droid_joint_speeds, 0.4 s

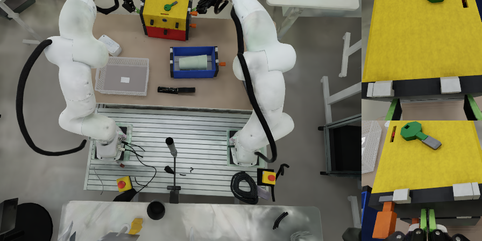R joints 28 33 -19 -81 64 104 -86, 664 -62 175, -9 78 -62, 96 -9 -26, 0. L joints -12 31 15 -79 -50 99 112, 688 230 171, -7 -66 -75, -100 9 0, 78. Camera -173 -29 1164, 22 1 -98, 4 -100 0

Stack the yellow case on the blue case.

[-0.01, -0.01, 0.02, -0.02, 0.00, 0.01, -0.01, 1.00, 0.01, 0.01, 0.01, -0.01, 0.00, 0.00, 0.02, 0.06]
